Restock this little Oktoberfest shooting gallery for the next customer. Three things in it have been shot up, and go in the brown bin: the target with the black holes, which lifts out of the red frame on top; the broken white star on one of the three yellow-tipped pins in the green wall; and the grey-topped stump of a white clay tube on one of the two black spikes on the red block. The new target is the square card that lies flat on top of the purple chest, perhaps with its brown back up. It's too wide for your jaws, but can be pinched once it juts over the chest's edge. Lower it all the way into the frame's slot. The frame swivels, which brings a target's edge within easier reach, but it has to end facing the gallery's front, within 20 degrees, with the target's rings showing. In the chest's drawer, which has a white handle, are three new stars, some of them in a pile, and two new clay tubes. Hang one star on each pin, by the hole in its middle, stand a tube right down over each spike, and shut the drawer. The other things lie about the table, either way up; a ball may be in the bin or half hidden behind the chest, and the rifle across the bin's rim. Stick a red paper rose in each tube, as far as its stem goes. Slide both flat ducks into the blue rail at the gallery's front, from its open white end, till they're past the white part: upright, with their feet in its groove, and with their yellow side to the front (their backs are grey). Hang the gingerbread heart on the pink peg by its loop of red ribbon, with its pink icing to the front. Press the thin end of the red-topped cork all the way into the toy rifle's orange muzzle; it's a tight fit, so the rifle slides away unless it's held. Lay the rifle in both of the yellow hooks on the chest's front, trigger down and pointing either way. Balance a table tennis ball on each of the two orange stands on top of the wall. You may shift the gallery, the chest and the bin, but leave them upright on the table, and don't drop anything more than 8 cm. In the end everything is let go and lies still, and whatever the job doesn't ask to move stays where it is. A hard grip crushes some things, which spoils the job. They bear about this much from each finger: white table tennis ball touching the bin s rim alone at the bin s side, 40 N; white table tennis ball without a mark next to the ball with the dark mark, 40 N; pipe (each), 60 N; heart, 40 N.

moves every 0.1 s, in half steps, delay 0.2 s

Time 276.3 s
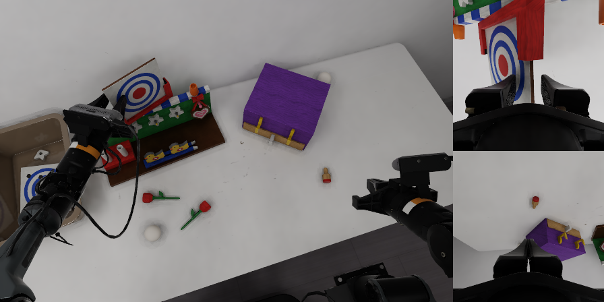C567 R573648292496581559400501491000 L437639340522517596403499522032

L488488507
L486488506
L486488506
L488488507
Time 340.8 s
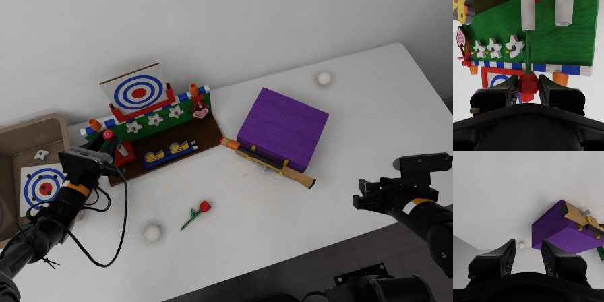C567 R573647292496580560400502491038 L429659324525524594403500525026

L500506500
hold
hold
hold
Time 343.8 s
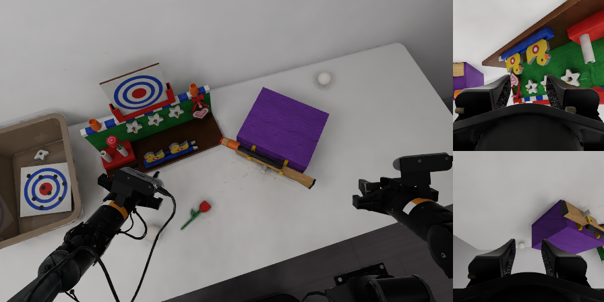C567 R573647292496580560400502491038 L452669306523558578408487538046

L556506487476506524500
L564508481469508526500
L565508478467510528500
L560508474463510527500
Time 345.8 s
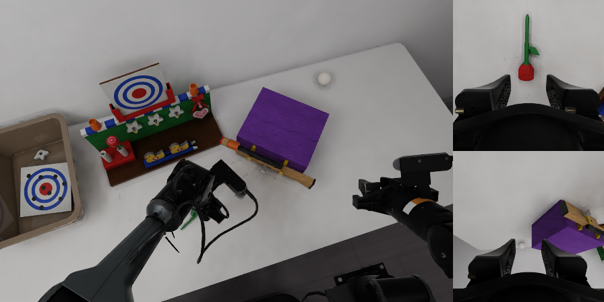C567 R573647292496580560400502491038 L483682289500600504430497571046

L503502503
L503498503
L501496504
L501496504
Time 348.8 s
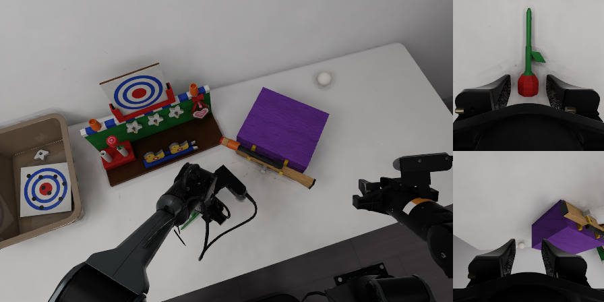C567 R573647292496580560400502491038 L484693289501600500431500572045

L500500500500500500490
L500500500500500500490
L502500501500500500490
L500500500500500500490
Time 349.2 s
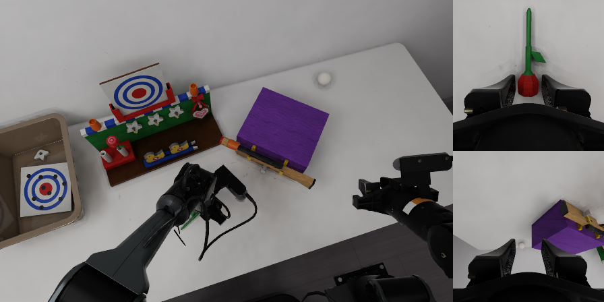C567 R573647292496580560400502491038 L484693289501600500431500572034

L500500500500500500490
L500500500500500500490
L500500500500500500495
L500500500500500500495
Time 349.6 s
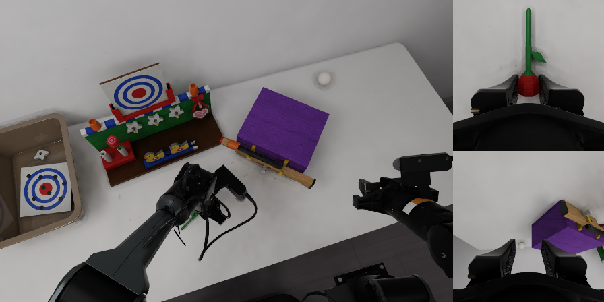C567 R573647292496580560400502491038 L484693289501600500431500572024

L500500500500500500495
L500500500500500500505
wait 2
L501472498
L501446498
L481420515513496500500
L462402537525492499500
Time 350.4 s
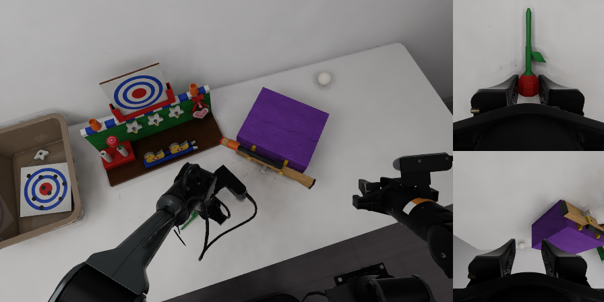C567 R573647292496580560400502491038 L484692289501600500431500573025

L442404556540488499500
L422416560544482499500
L413428560547480497500
L415430556548478493500
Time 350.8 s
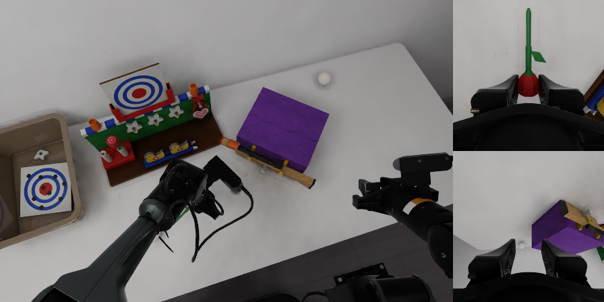C567 R573647292496580560400502491038 L480679293502599513429492570025

L416432550548478491500
L417432546549478490500
L419434541548476487500
L420438537546476485500
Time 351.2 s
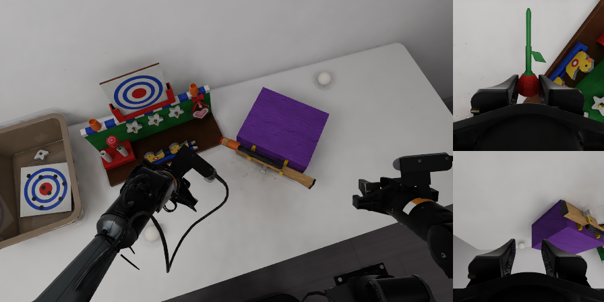C567 R573647292496580560400502491038 L468670300502594534422480559025

L421440533545474482500
L423442529543474481500
L425444528544474480500
L425448528544476480500
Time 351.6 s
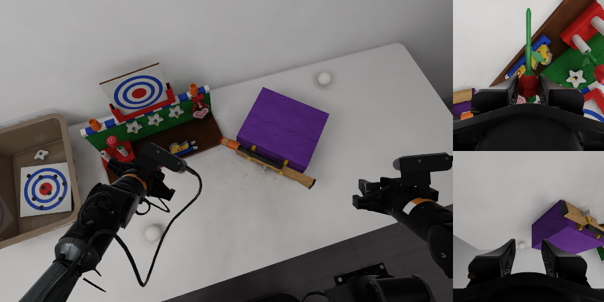C567 R573647292496580560400502491038 L454661306503582558412475540025

L425448528544476478500
L427448528542476477500
L427448528545476476500
L426448530545478474500
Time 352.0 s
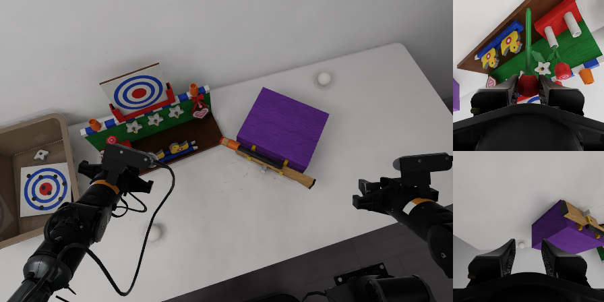C567 R573647292496580560400502491038 L442656309501567574405478522025

L430450533547484474500
L433452534546486478500
L439460536547490481500
L446468534543494481500
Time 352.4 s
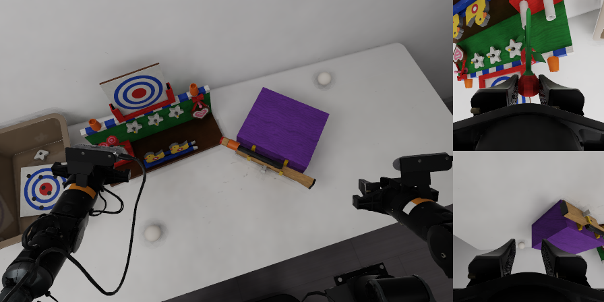C567 R573647292496580560400502491038 L430649314499548588401488505025

L459474525534496485500
L470486524533500489500
L479496523532504491500
L482500520529506494500
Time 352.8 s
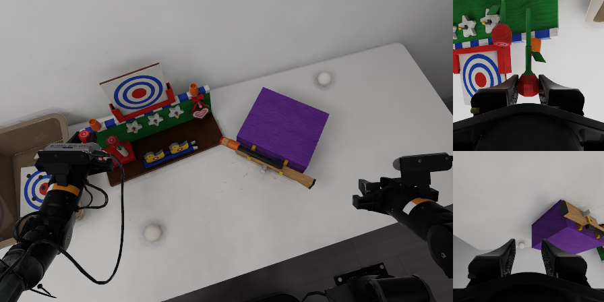C567 R573647292496580560400502491038 L422645319498530595400496499025

L488504511518504495500
L496506505511502499500
L499510502
L500512500
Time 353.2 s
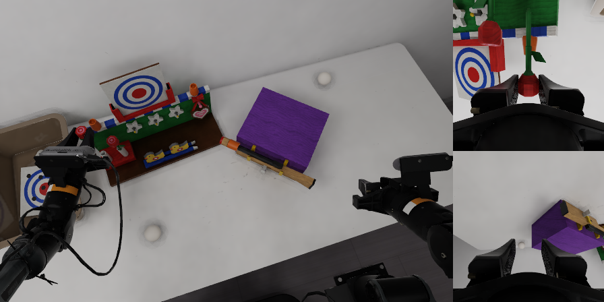C567 R573647292496580560400502491038 L419646322500516599400500500025

L500514500
L500512500
L498506501
hold
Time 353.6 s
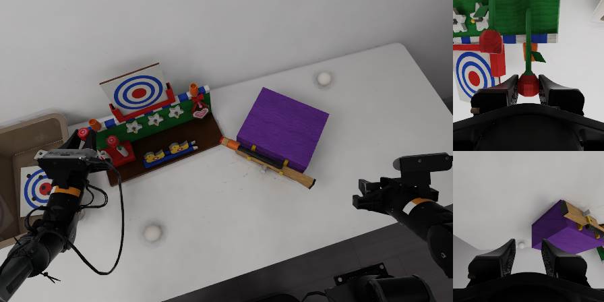C567 R573647292496580560400502491038 L419649322501515599400500501025

hold
L500496500
L498496499
L498496499
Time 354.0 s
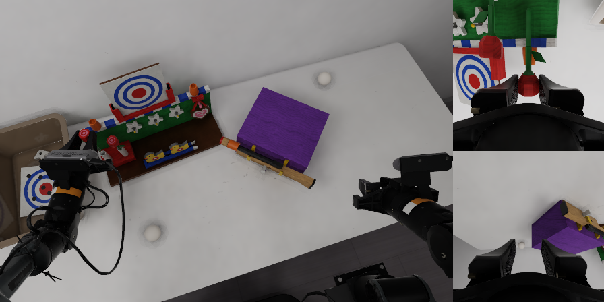C567 R573647292496580560400502491038 L419650323501515599400500501025

hold
hold
hold
L500506500
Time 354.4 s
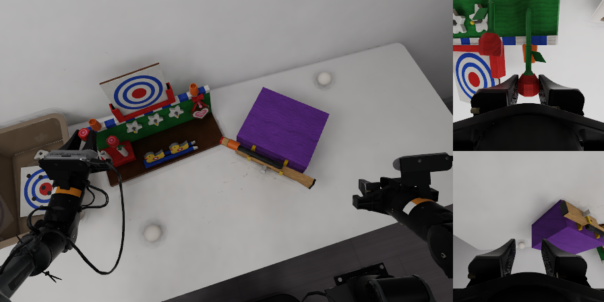C567 R573647292496580560400502491038 L419650323501514599400500501025

L500512500
L500512500
L500512500
L500512500
L499510502
L500506500
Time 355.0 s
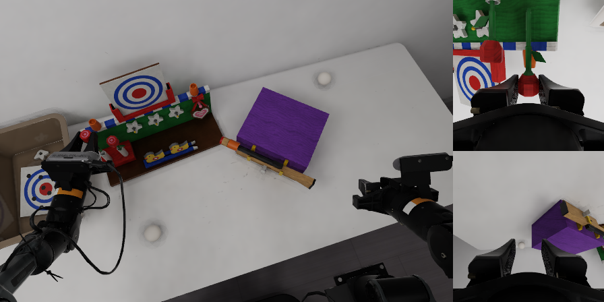C567 R573647292496580560400502491038 L419652323501514599400500501025

hold
hold
hold
L498502499
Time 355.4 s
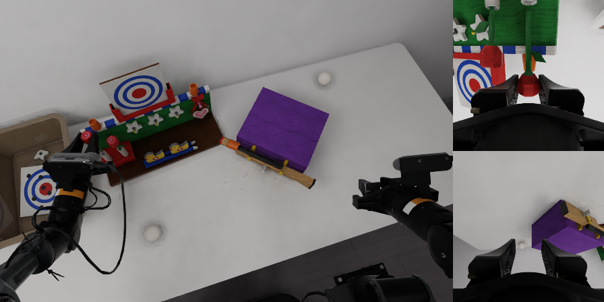C567 R573647292496580560400502491038 L419653323501514599400500501025

L498504499
L498506499
L500508500
L500508500
L500508500
L499512502
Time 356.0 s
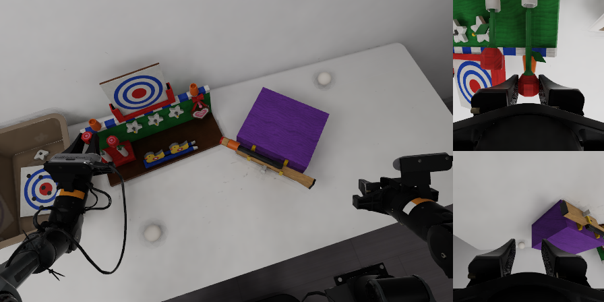C567 R573647292496580560400502491038 L419654323501514599400500501025

L500518500501502498500
L500520500
L500518500
L500514500
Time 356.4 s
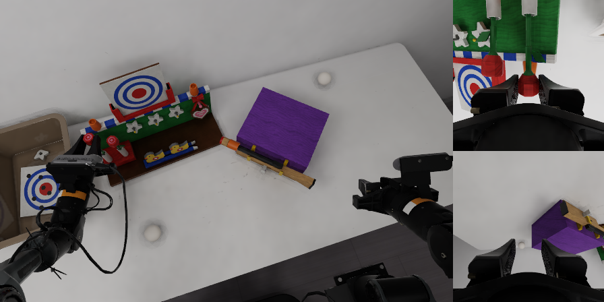C567 R573647292496580560400502491038 L419656323501514599400500501025

L500514500
L500514500
L498512499
L498508499
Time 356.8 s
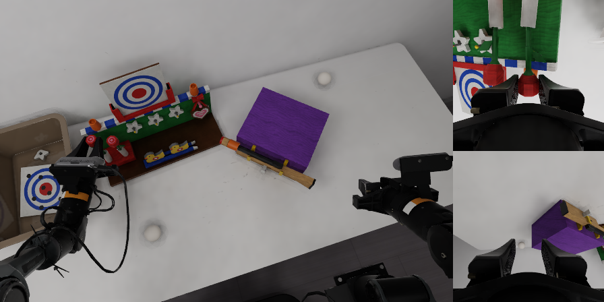C567 R573647292496580560400502491038 L419659323502514599400501501025

L498506499
L498506499
L500506500
L500506500
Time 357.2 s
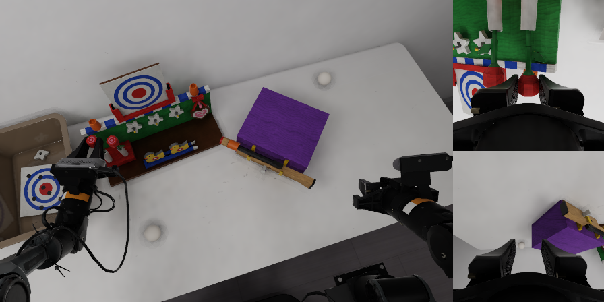C567 R573647292496580560400502491038 L419659323502513599400500502025

L500506500
L500506500
L500506500
L500506500
L500504500
L500504500
L500504500
L500504500
L500504500498500499514
L500504500498500499512
L500498500500500500507
L500488500
L502488501
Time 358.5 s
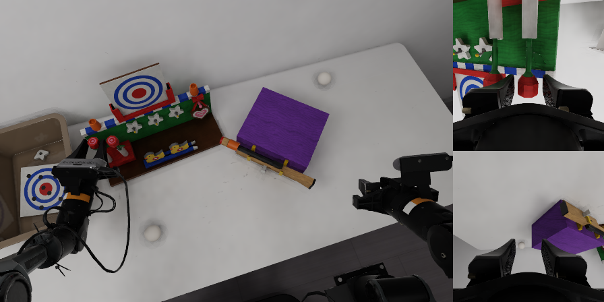C567 R573647292496580560400502491038 L419662323501515599400501501036

L502488501
L502488501
L502488501
L502490501
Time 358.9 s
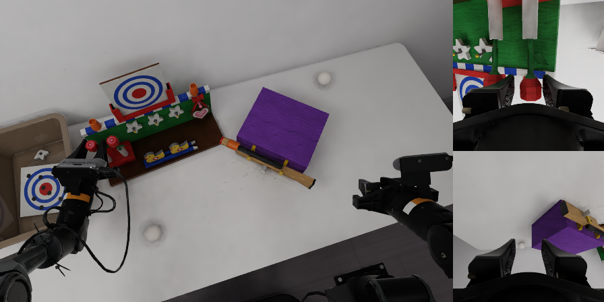C567 R573647292496580560400502491038 L419662323501515599400501501036

L500492500
L500494500
hold
hold
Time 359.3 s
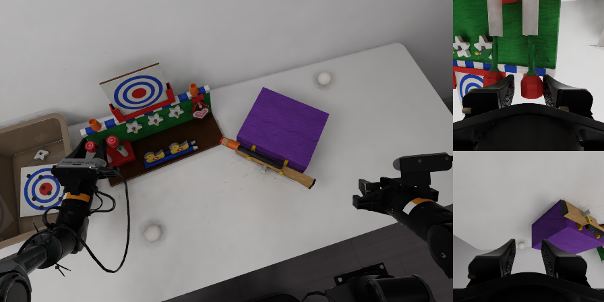C567 R573647292496580560400502491038 L419661323502514599400501501036

hold
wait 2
L499498475
L496496449
L501500427493502502500
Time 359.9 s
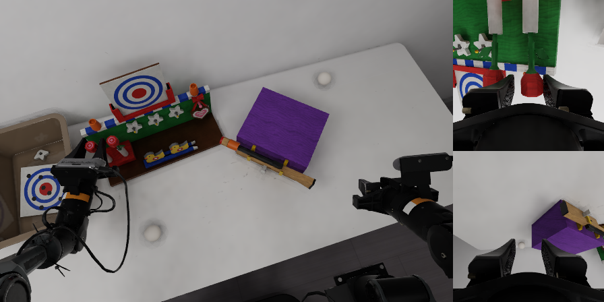C567 R573647292496580560400502491038 L419660322502514599400501502036

L507502419490506505500
L511504434490508505500
L526512439483516508500
L539518440478524510500
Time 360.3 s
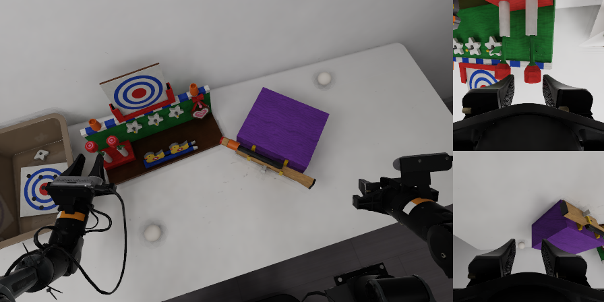C567 R573647292496580560400502491038 L420660311503518598400500503036

L532520455479520508500
L539528453475524507500
L543532446471528506500
L547538435467532507500
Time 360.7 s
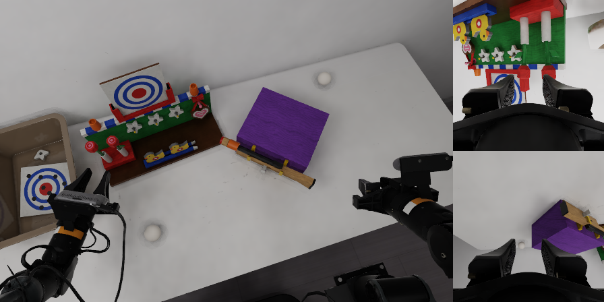C567 R573647292496580560400502491038 L426661302513526596401495515036

L550544429464534508500
L545548426462534508500
L542550423462532508500
L525538445473520507500
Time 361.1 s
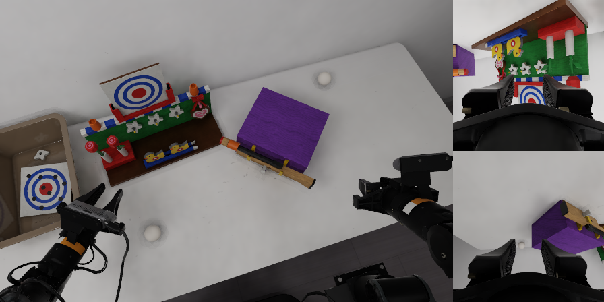C567 R573647292496580560400502491038 L434665292529541586406495534036

L521538444474520509500
L521542437474522511500
L514538446477518508500
L515542442477518508500
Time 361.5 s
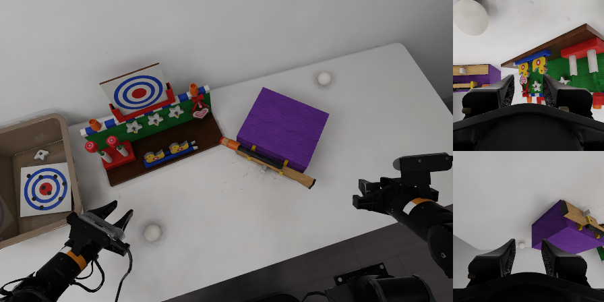C567 R573647292496580560400502491038 L439670283539554574413496549036

L514540446479518508500
L514538446480518511500
L508530459483512508500
L507530475488508507500
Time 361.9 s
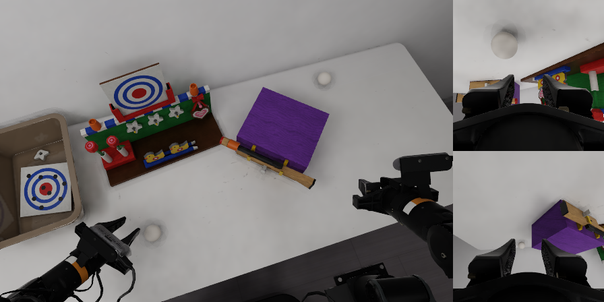C567 R573647292496580560400502491038 L443675274545563563420498560036

L510530486491506503500
L511532491493504504500
L511532491493504504500
L509530492493502504500
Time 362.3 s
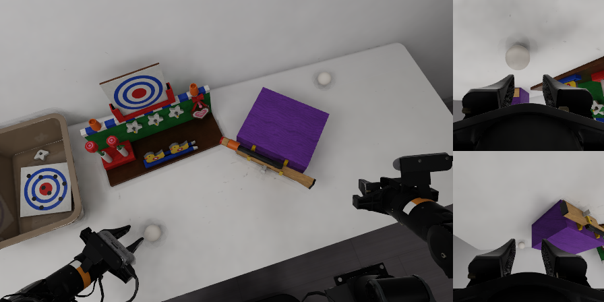C567 R573647292496580560400502491038 L445678270547567557424499564036

L507528492491502502500
L509528492491502502500
L509528492491502502500
L504524495493502502500
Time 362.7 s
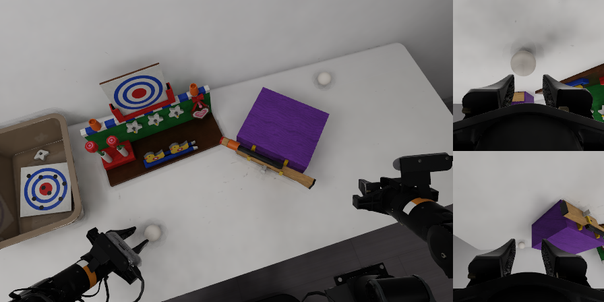C567 R573647292496580560400502491038 L447681269548569555426499567036

L499520496495500503500
L497516495
L497514497495498503500
L497514495493498502500
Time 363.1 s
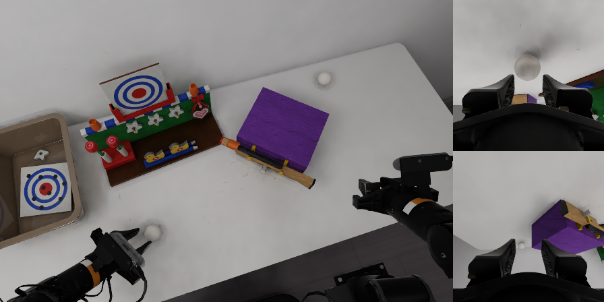C567 R573647292496580560400502491038 L449682269549569553427500568036

L497514495494498500500
L497512497
L499508498
hold
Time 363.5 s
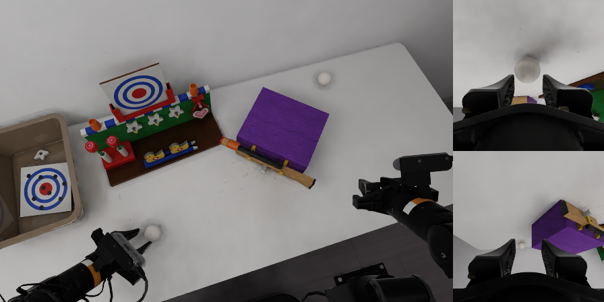C567 R573647292496580560400502491038 L448683269548570552427500568036

hold
L500500500500500500522
L500500500500500500522
L500500500500500500511
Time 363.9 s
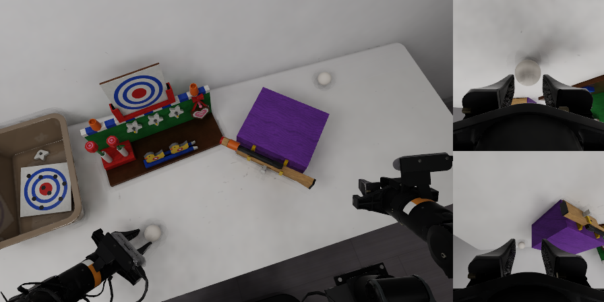C567 R573647292496580560400502491038 L448684269548571552427500568042

hold
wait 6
L508510509
L514520515
L517522520
